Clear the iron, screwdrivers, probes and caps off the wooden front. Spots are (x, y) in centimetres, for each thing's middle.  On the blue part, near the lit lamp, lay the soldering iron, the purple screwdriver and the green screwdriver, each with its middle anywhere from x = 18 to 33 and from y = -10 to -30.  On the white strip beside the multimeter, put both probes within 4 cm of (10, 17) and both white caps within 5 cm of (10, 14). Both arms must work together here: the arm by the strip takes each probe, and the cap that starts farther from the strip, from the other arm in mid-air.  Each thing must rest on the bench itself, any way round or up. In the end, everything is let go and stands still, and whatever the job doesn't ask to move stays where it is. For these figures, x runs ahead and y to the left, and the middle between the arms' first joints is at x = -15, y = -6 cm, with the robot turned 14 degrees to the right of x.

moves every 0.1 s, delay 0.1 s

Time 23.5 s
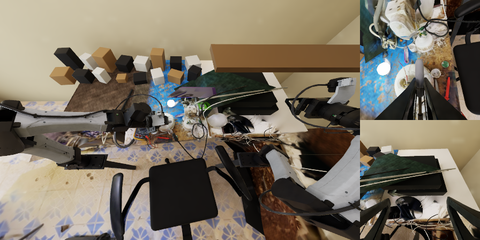C563 R621584316498554584600500503098 L477634315565569532517528406016

L496472534500498495490
L496478537500498495490
L496484537500498496490
L496492539499498497490
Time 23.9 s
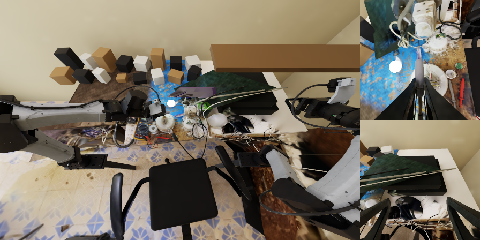C563 R621584316498554584600500503098 L473630327565567534523525406016

L497496539499498497490
L499494534500498497490
L503494536499497498490
L508493538499497498490
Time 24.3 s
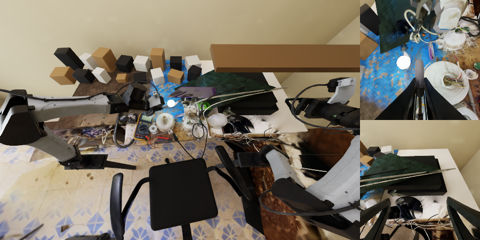C563 R621584316498554584600500503098 L470634340563569535529521407016

L508493539500496497490
L507497540499495498490
L508499541499495499490
L509498540499495499490
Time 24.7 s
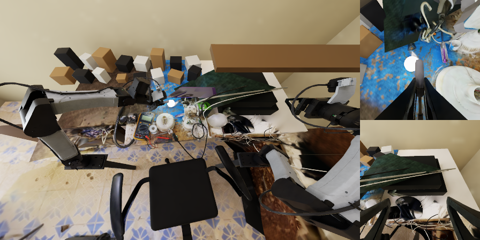C563 R621584316498554584600500503098 L472637352560571536534519408016

L508499541499494499490
L509499542499493499490
L508498541499493499490
L507500542499493499490
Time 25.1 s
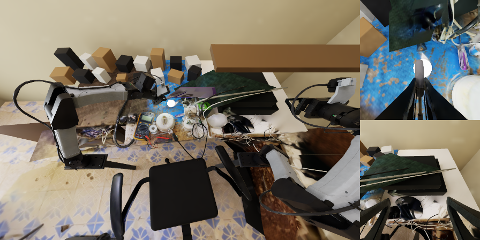C563 R621584316498554584600500503098 L474641362557573537538516409016

L507501544499492499490
L506500541500492499490
L506504539500493499490
L506506538500493500490
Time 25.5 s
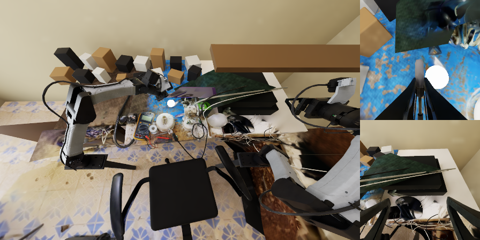C563 R621584316498554584600500503098 L477647374554576538543514411016

L505510533501494499490
L503512527503495498490
L501512518502497499490
L501508513502498499490
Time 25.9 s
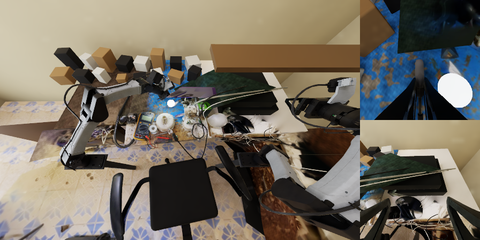C563 R621584316498554584600500503098 L478655381551577538547512412016

L501503511503498498490
L501496511503498498490
L499499509
L497503507
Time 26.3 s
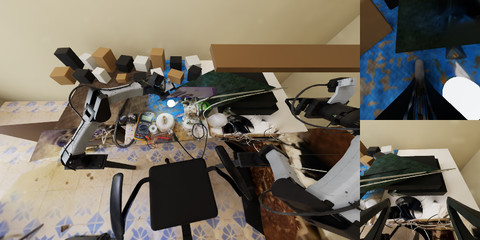C563 R621584316498554584600500503098 L479659382551576539547513413016

L498505508
L498505507
L497504506
L497501506501499500490
